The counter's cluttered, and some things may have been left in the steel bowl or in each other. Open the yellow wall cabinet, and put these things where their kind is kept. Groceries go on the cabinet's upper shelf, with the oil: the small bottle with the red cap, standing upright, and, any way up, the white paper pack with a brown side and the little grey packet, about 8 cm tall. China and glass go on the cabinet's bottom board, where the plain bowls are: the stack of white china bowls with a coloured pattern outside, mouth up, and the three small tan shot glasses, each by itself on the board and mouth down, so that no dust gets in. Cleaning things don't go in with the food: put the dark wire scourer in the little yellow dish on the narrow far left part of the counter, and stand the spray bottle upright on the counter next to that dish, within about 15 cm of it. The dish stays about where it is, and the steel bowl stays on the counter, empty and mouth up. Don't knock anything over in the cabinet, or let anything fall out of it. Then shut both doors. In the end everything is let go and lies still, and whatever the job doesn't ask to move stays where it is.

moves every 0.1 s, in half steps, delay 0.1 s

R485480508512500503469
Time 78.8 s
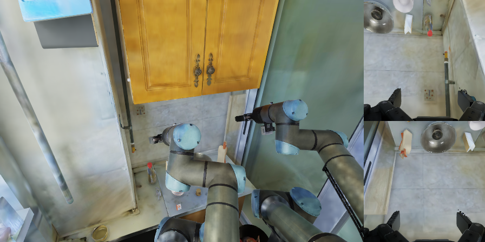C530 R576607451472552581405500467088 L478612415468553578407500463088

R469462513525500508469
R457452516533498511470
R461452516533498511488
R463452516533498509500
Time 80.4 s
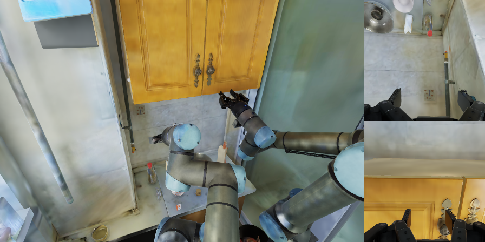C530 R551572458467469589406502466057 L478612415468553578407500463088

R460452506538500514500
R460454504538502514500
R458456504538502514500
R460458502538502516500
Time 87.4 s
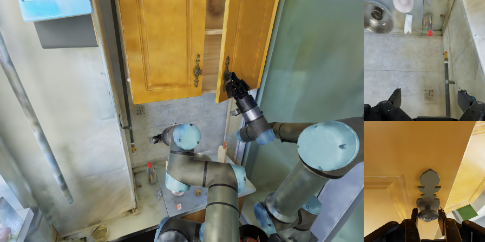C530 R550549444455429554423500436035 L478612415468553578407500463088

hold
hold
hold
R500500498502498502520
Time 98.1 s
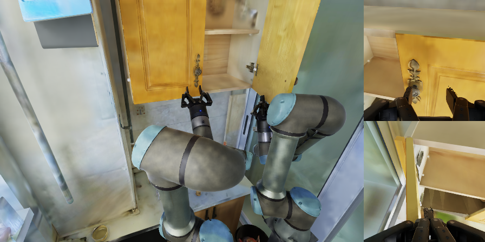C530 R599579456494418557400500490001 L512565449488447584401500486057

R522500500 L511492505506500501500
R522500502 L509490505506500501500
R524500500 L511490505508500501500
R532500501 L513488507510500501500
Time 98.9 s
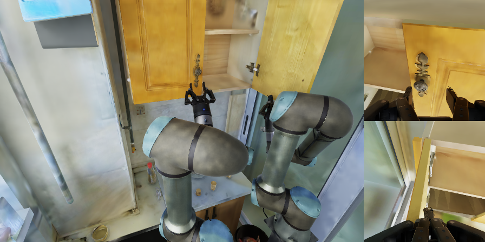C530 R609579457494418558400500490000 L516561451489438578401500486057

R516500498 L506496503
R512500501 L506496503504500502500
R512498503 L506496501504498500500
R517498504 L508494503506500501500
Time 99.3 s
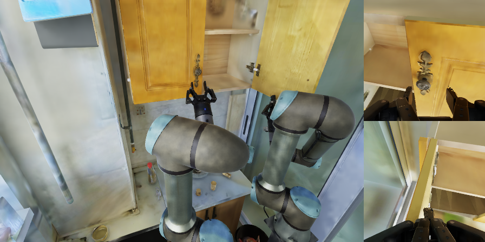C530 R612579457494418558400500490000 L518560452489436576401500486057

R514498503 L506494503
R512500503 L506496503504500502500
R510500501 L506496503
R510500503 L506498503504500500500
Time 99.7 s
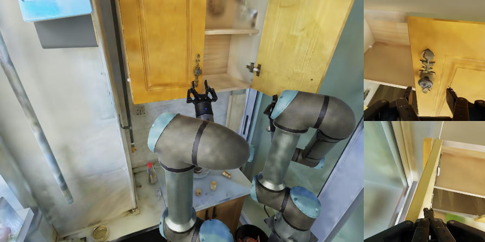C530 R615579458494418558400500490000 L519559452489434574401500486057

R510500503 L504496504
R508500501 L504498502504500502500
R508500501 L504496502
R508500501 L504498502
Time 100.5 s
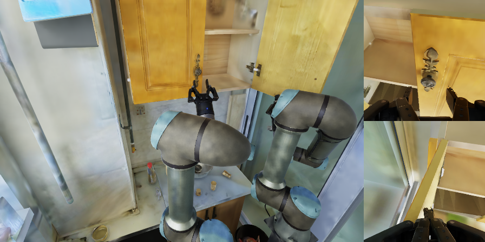C530 R618579459494418558400500490001 L520558453489431572401500485057

R506500501 L504498502
R506500501 L504498502
R506500501 L504498502502500502500
R504500502
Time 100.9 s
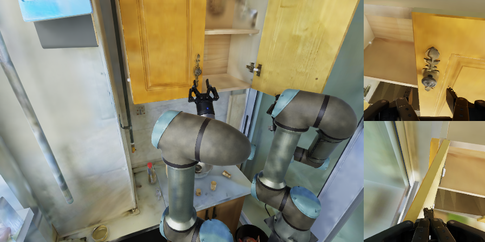C530 R619579459494418557400500490001 L520558453489431571401500485057

R504500502 L502498502
R504500502
R506500501 L502498502502500500500
R504500502
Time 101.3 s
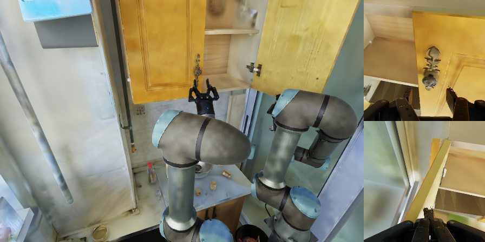C530 R620579459494418557400500490000 L521558453490430571401500486057

hold
hold
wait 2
L494482523500488500500
L486464544500478500500
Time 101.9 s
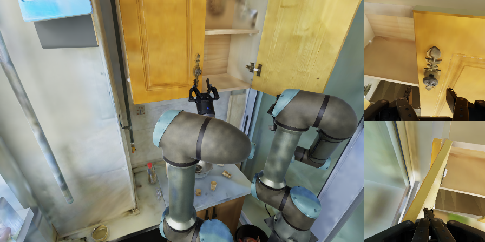C530 R620579459494418557400500490000 L521557454489429570401500485057

L483454556500472500500
L483458552500474500500
L491474531500484500460
L495490513500494500460
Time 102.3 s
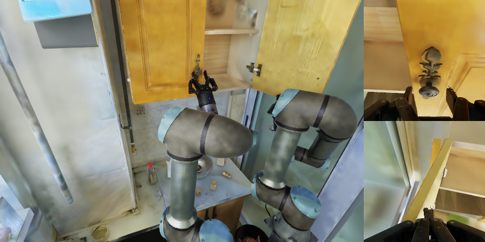C530 R620579459494418557400500490000 L518550462479429567405500470056

L500502500500500500460
L500500500500500500462
L500500500500500500466
L500500500500500500466
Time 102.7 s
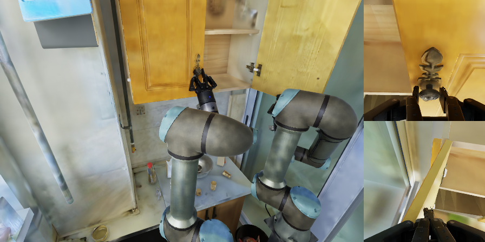C530 R620579459494418557400500490001 L518549463478429567405500468035

L500500500500500500466
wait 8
L503500488500504500490
L506500477500508500490
L506500475500508500490
L506500477500510500490
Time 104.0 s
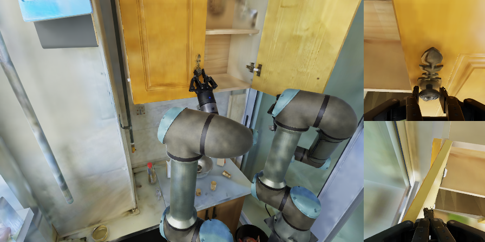C530 R620579459494418557400500490001 L519549461480429567404500471035

L505500473500510500490
L507500467500512500490
L505500467500512500490
L504500476500510500490
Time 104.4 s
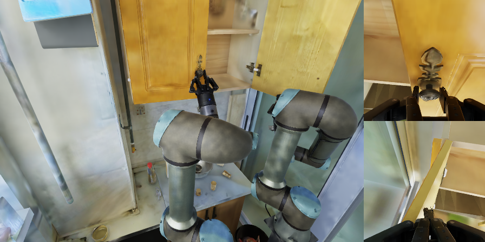C530 R620579459494418557400500490001 L520549456484429568403500477035

L504500476500510500490
L503500474498510500490
L503500468498512500490
L503500468500512500490
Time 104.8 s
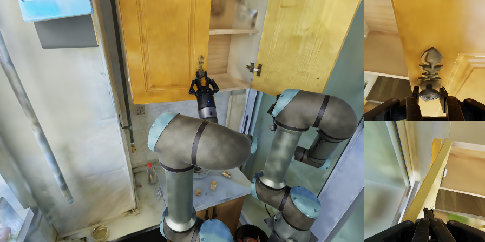C530 R620579459494418557400500490001 L520549451489429570401500484035

L501500474500510500490
L502500476500510500490
L502500476500508500490
L501500474500510500490
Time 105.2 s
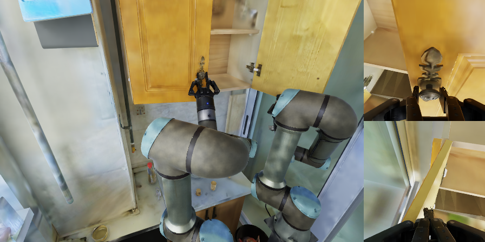C530 R620579459494418557400500490001 L521549446494429570400499490035

L500500476500508500490
L500500480500508500490
L500500482500506500490
L500500484500506500490
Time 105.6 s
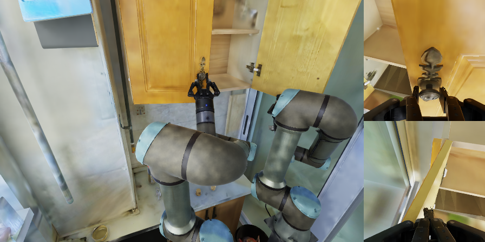C530 R620579459494418557400500490001 L521549442497429570400500495035

L501500486500506500490
L501500486
L501500486500506500490
L499500488
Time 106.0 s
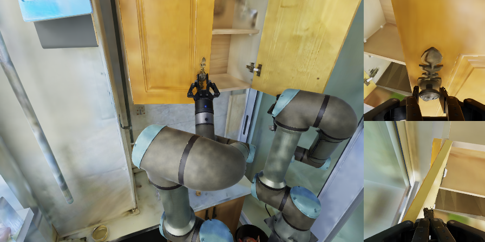C530 R620579459494418557400500490001 L521549439499429570400500498035

L499500490500506500490
L499500490
L499500490
L499500492500502500490
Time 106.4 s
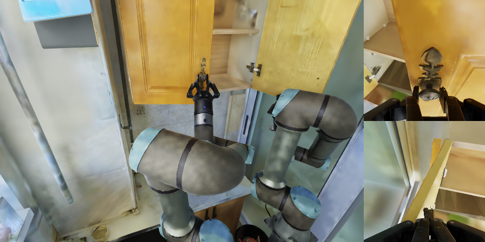C530 R620579459494418557400500490001 L521549438501429570400500501035

L499500492
L499500492500504500490
L499500494
L499500494
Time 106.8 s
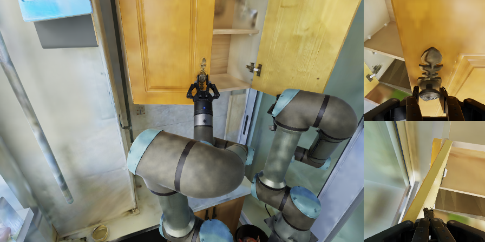C530 R620579459494418557400500490001 L520549436502429570400499502035

L499500494500502500490
L499500492
L499500494500504500490
L499500494
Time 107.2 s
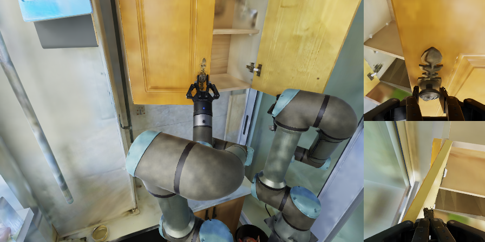C530 R620579459494418557400500490001 L520549435503429570400499504035

L499500494
L499500494500502498490
L499500494
L499500494
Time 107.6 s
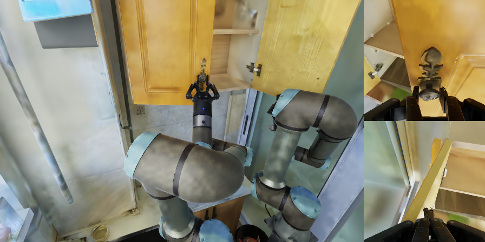C530 R620579459494418557400500490001 L520549434504429570400500505035

L500500496
hold
hold
hold
L500500500500502500520
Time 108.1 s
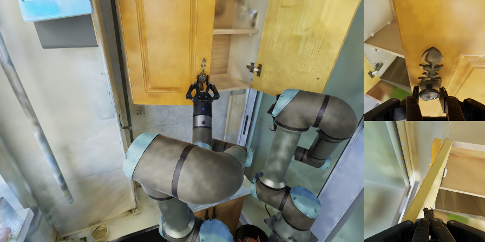C530 R620579459494418557400500490001 L520549434504429570400500505035

L500500500500502500520
L502500500500500500520
L500500500500500500513
hold
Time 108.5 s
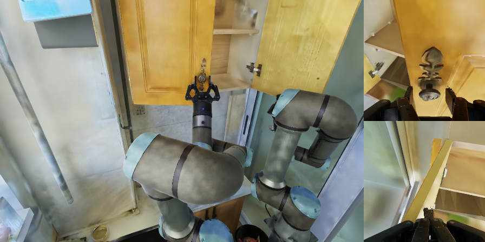C530 R620579459494418557400500490001 L520549434504429570400500506054

hold
hold
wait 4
L499510492
L500518484
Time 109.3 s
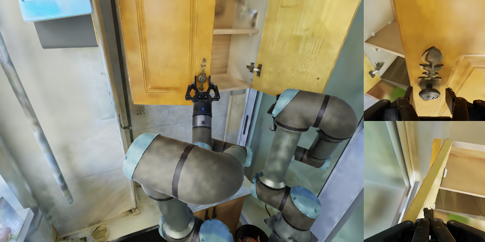C530 R620579459494418557400500490001 L520549434504429570400500506054

L498524478
L498522478
L498522480500498502500
L496524484
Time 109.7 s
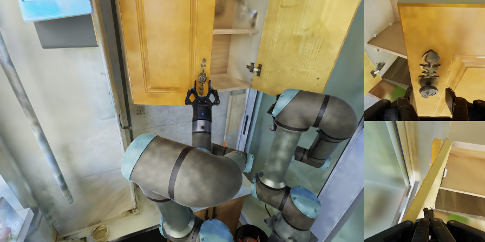C530 R620579459494418557400500490001 L520553430504429570400500506054

L495528490502496502500
L493530493504496502500
L493530495504496502500
L493530495504496502500
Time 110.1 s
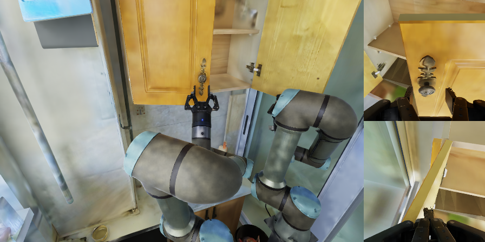C530 R620579459494418557400500490001 L519558429504428569400499504054

L493532495
L493530495502496502500
L492530497502496502460
L492530501502496502460
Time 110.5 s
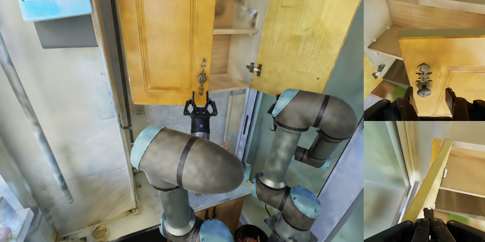C530 R620579459494418557400500490001 L518564428503427568400498502054

L492532503502496502460
L492532503502496500464
L492532503502496500481
L492532503502496500487
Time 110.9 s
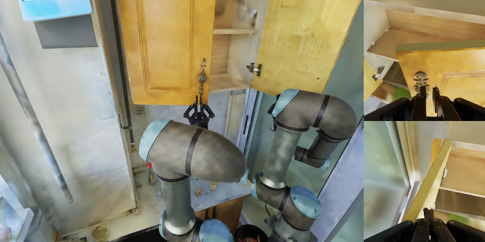C530 R620579459494418557400500490001 L516570428501426567400498499007

L492530501
L494524501502498502500
L492524503502496502500
L493526507
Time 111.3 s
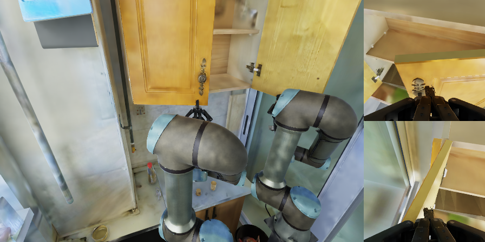C530 R620579459494418557400500490001 L515575428500425566400497497000

L491530507500496500500
L491530507502496500500
L491530507502494500500
L491530507
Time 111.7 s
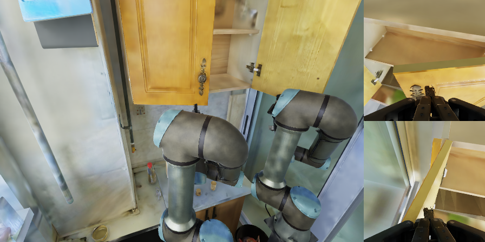C530 R620579459494418557400500490001 L513580430499424566400497495000

L491528507500496502500
L492522505
L491520509502496502500
L489520513504494500500
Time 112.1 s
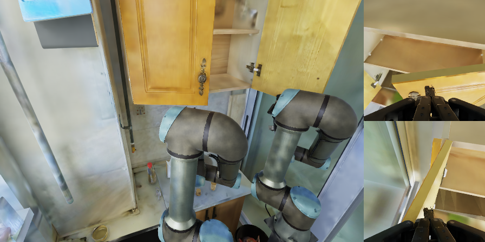C530 R620579459494418557400500490001 L512585431498424565400496492000

L488524517504492500500
L488524517504492500500
L486524517504494500500
L489516513
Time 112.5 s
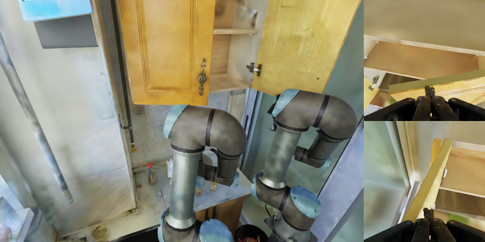C530 R620579459494418557400500490001 L510589434495423563401496488000

L489510515504496502500
L488504521506494501500
L485506528506490501500
L485504528506490499500
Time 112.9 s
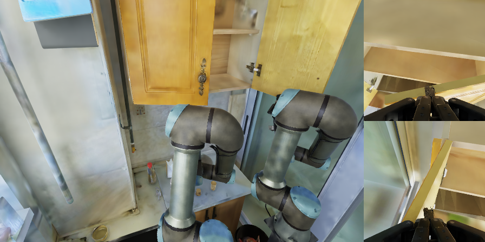C530 R620579459494418557400500490001 L507591438493421561401496484000

L484504526506490499500
L485504528506492499500
L488504521506494501500
L488502521506494501500
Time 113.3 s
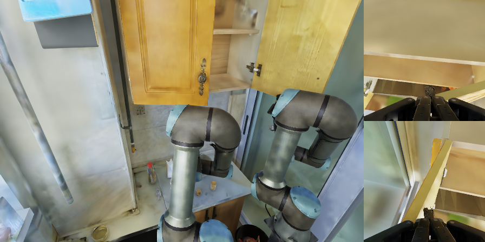C530 R620579459494418557400500490001 L505592443490419557402497479000

L486498523508492501500
L485494528508490499500
L485494528508490499500
L485494528508492501500
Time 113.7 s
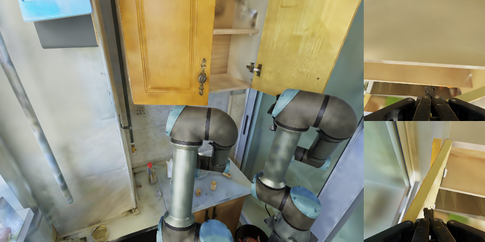C530 R620579459494418557400500490001 L502592447487416553404498474000

L485496530508492501500
L486496525506492501500
L490484521508490501500
L490470519510488501500
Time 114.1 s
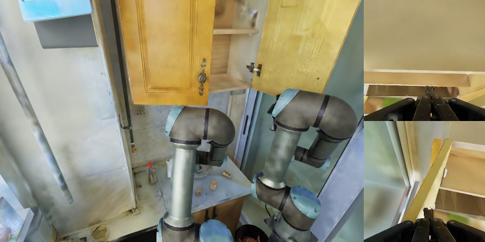C530 R620579459494418557400500490001 L500591452485414548405499469000

L493440513508492501500
L497420506
L499438486
L497472474
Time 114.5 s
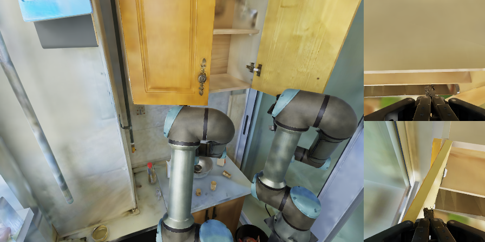C530 R620579459494418557400500490001 L499580454484412544406499465000

L497500466
L497498466
L497498466
L497498466
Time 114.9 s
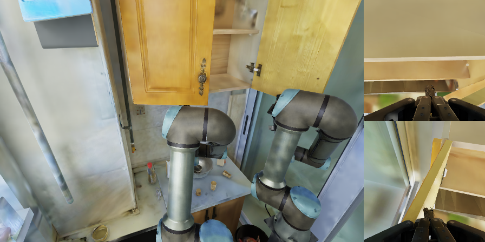C530 R620579459494418557400500490001 L498579449484412544406499465000

L493498467
L491498469
L489498469498500498500
L491500467
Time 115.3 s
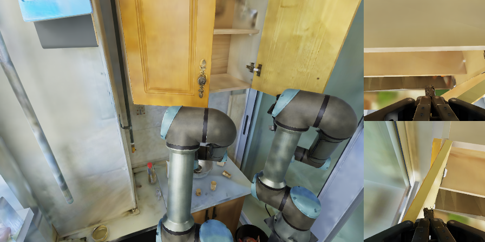C530 R620579459494418557400500490001 L497578443484412544406499465000

L488500465
L491498467
L489498467
L494498477
